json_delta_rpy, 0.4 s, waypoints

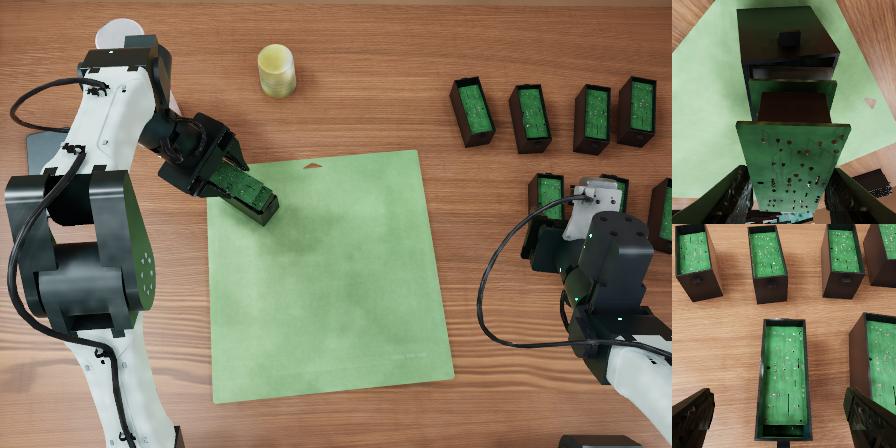R 334 -271 93, 80 -10 -59, -12 -99 1, 73. L 401 186 87, -10 -50 -86, 81 -54 23, 34. Camera 45 49 863, 35 -1 -94, -2 -100 1

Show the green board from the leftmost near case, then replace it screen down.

{"right": {"position": {"x": -0.1, "y": 0.1, "z": -0.1}, "rotation": {"roll": -0.2, "pitch": -0.1, "yaw": 0.2}, "grip": 0.78}, "left": {"position": {"x": 8.9, "y": 5.6, "z": 1.6}, "rotation": {"roll": -0.3, "pitch": -0.8, "yaw": -0.4}, "grip": 0.24}}
